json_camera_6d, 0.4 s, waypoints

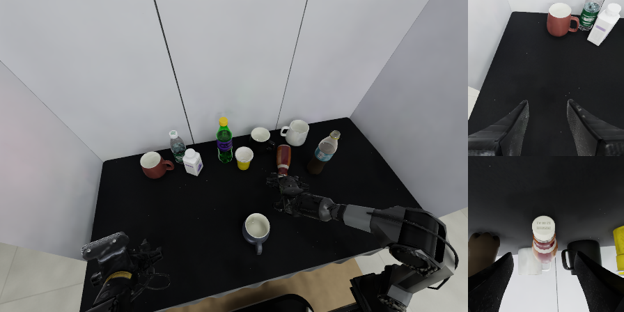R 194 84 772, 12 -21 97, -98 -15 9, 73. L -247 232 509, -25 -9 96, 93 -31 22, 45. Camera 758, 0 -57 -82
{"right": {"position": [0.194, 0.084, 0.772], "rotation": [-0.122, 0.968, 0.221, -0.985, -0.146, 0.094], "gripper": 0.073}, "left": {"position": [-0.247, 0.232, 0.509], "rotation": [-0.279, -0.947, -0.158, 0.926, -0.309, 0.216], "gripper": 0.045}}

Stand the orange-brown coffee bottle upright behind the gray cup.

{"right": {"position": [0.203, 0.072, 0.833], "rotation": [-0.117, 0.969, 0.217, -0.986, -0.139, 0.091], "gripper": 0.074}, "left": {"position": [-0.248, 0.232, 0.509], "rotation": [-0.280, -0.947, -0.158, 0.926, -0.310, 0.215], "gripper": 0.046}}
